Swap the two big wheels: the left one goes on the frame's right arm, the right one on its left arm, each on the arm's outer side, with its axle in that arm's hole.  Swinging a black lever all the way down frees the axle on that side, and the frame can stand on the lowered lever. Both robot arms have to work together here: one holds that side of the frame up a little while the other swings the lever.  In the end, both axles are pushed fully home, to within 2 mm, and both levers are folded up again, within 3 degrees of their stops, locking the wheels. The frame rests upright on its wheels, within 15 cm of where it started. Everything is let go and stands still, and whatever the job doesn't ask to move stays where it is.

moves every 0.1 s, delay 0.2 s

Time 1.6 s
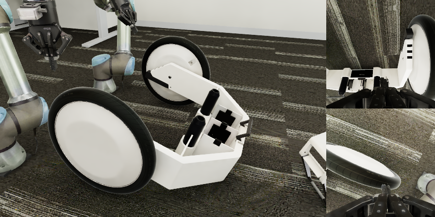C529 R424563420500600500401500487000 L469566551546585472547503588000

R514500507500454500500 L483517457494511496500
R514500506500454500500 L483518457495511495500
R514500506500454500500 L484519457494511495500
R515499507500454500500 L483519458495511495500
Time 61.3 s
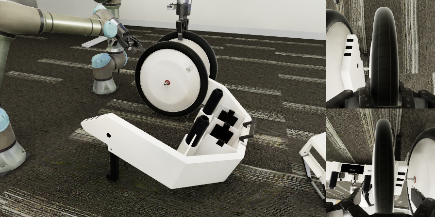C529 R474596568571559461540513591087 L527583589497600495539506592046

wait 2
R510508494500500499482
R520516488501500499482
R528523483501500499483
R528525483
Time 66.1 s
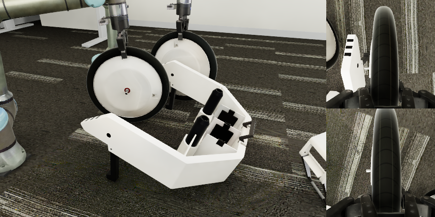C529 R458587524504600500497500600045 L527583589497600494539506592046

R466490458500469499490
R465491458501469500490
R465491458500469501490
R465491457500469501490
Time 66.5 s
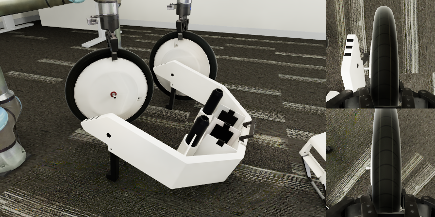C529 R446584508500600500459500591046 L527583589497600494539506592046

R465492457500469500490
R466493454500469500490
R467493452500469500490
R469494446500469500490
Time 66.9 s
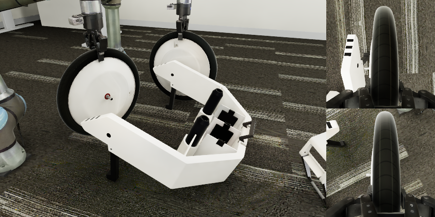C529 R434581492500600500427500568045 L527583589497600494539506592046

R469494443501469500490
R472497439501470501490
R474498437500471501490
R478500434500472500490
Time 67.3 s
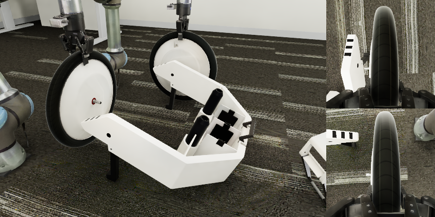C529 R422578473500600500406500535045 L527583589497600494539506592046

R479500433500473500490
R481501433501474500490
R482501433500474500490
R489502432501472500490
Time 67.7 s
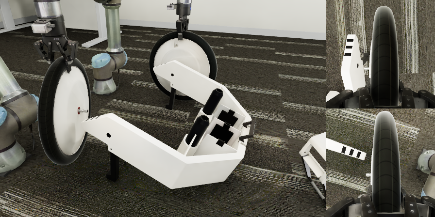C529 R414577449500600500400500500045 L527583589497600494539506592046

R495503433501471500490
R508504437501470500490
R516504443501470499490
R532505452501469499490
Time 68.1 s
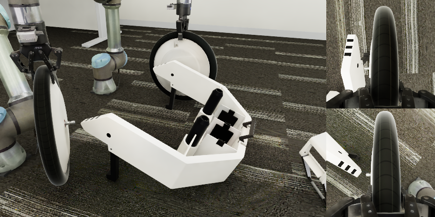C529 R410578424500600500406500465045 L527583589497600494539506592046

R541506457502469498490
R555508467502469498490
R561508471503469498490
R566509476502468498490
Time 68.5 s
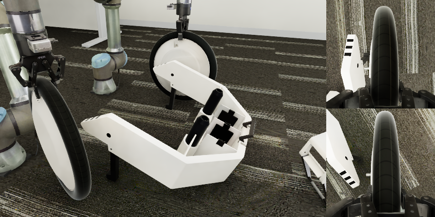C529 R421579407501600502426502432045 L527583589497600494539506592046

R566509475502469498490
R543507485501480499490
R520503494501492500490
hold
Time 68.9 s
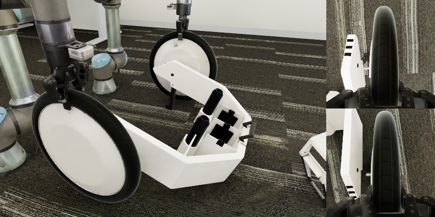C529 R443582398502600505457505410045 L527583589497600494539506592046

hold
hold
hold
hold
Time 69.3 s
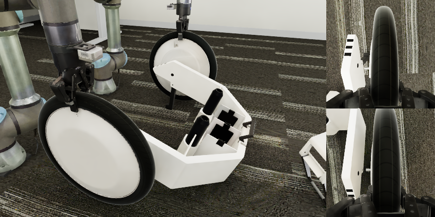C529 R445582397502600505460505408045 L527583589497600494539506592046

R499503505501499499490 L497501497
R498504510502499499490 L494502494
R496504514 L491503491
R496503514502500499490 L491502491
R497502510 L494501495
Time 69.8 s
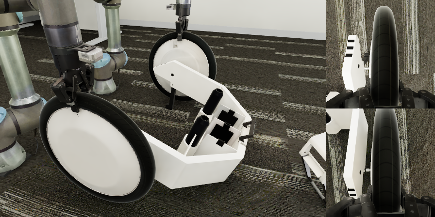C529 R445583399502600507461507408045 L526584588497600495539506592046

R499501505 L498500498
hold
hold
hold
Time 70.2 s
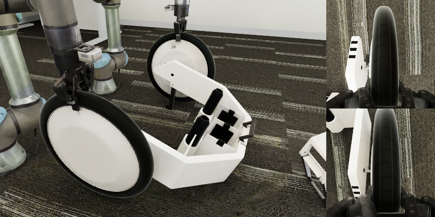C529 R444584402503600508461509408046 L524584586497600495539506592046

R502499501 L498500498499499500490
R504498502 L496500496
R505498504 L495500495
R503500504 L497500495
R502501504 L499500496
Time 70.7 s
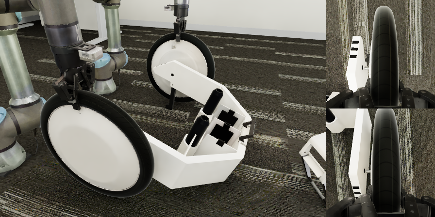C529 R445583403503600508461509408045 L524584585497600494539507592046

R503501502 L499500496
R501501503 L498500497
R500500503 L497500498
R500500503 L498500498
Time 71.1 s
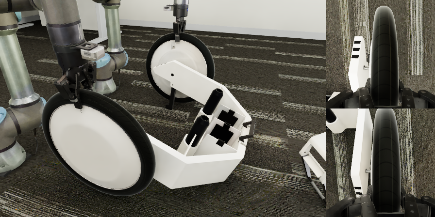C529 R446583404503600508461509408045 L523584584497600494539507592046

R502499502 L499500497
R502499503 L499499496
R502499504 L499499496
R502499505 L498498495
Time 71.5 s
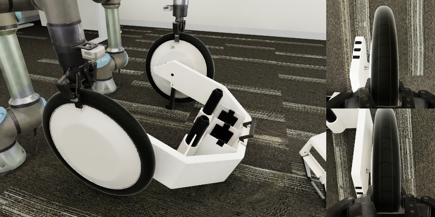C529 R446583404503600508461509408046 L523584583497600494539507592046

R502499506 L498499495
R502499506 L497499495
R502500506 L498499495
R502500506 L497499495
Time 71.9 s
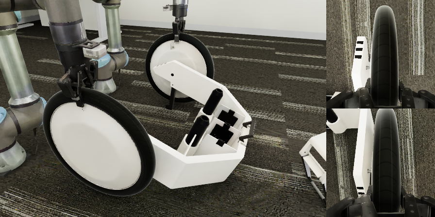C529 R446583406503600508461508408046 L522584582497600494539507592046

R502500505 L498499495
R502499505 L498500495
R502500503 L498500497
R502500503 L498500497
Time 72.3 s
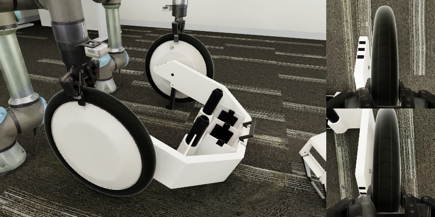C529 R447583407503600508461509408046 L522584580497600494539507592046

R501500503 L499500498
R502500503 L498500497
R502500503 L498500497
R502500503 L498500496
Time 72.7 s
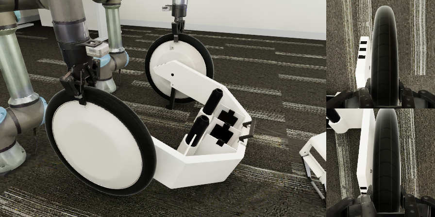C529 R447583408503600508461509408046 L521584580497600494539507592046

R502500503 L499500497
R502500503 L499500497
R502500503 L498500497
R502500503 L498500497
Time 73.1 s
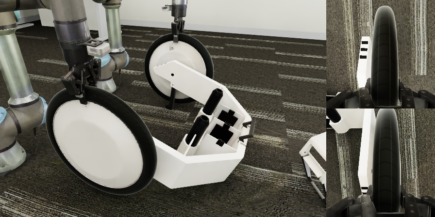C529 R448583409503600508461509408046 L521584579497600494539507592046

R502500503 L498500497
R502500503 L498500497
R501500502 L498500497
L499500498
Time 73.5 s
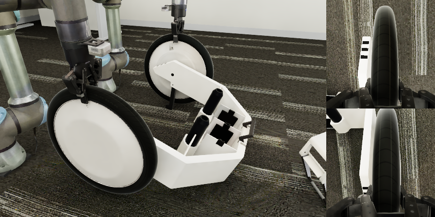C529 R448583410503600508461509408046 L521583578497600494538507592046

L499501498
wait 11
R500500500500500500518 L499501499499501501518
R500500500500500500518 L499501499499501501518
R500500500500500500518 L499501499499500501518
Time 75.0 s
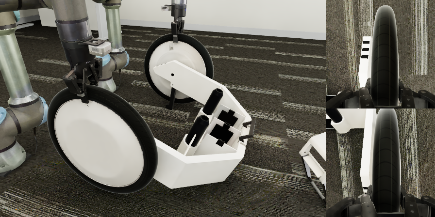C529 R448583410503600508461509408046 L520583578497600494539507592046

R500500499500500501514 L500501500500500500514
R499500500
R499501500
R499502500
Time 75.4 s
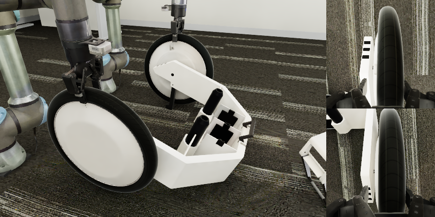C529 R449582410503600508461509408063 L520583577497600493539508592063

hold
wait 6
R499478496501500499500 L502477504499500501500
R497455492503500498500 L504454508498500501500
R492467472513500494500 L514466526487500505500
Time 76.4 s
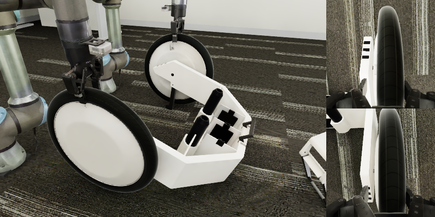C529 R448582410503600508461509408063 L520583577497600493539508592064

R486498457523500490500 L522498540477500510500
R483526445530501487500 L528525552469499513500
R484529448530501487500 L527528549470500513500
R488542460524501490500 L521541538476500510500
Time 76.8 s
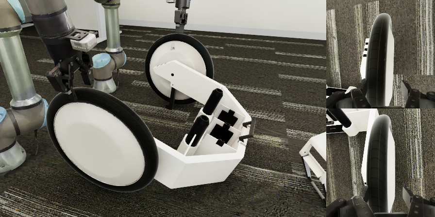C529 R445575400511596527463529412063 L525575587488596474538529588064

R491551472518501492500 L515551526481500508500
R498560491509500496500 L506561508490500504500
R501562501503500498500 L501563498496500501500
R504564509 L496565490
